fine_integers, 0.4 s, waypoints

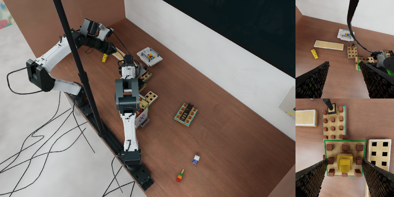R 312 124 88, 35 22 -91, 15 -97 -18, 77. L 278 290 282, 73 2 -69, 14 -98 12, 75. Camera -168 -549 1070, 38 44 -81, 76 -65 0
31245,12406,8817,-28784,-1678,-5469,7734,27809,28979,28184,28223,2723,12153,7518

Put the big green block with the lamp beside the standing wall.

35495,11002,13164,-26328,-4198,-7762,3656,31237,24205,27977,27064,-254,10597,7548
